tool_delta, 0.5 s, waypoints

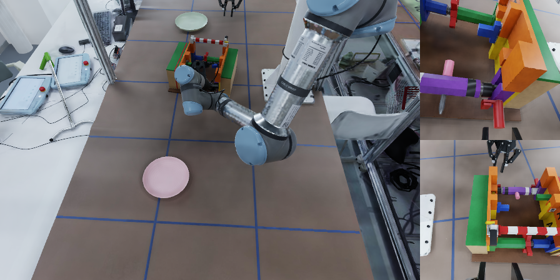R 94 734 1337, -10 85 -51, -98 1 21, 35. L 4 924 963, 36 78 52, 93 -29 -21, 31. Camera 1026, 0 82 58, 100 0 0

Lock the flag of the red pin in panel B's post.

R500500500500500500499 L496482453510512520501
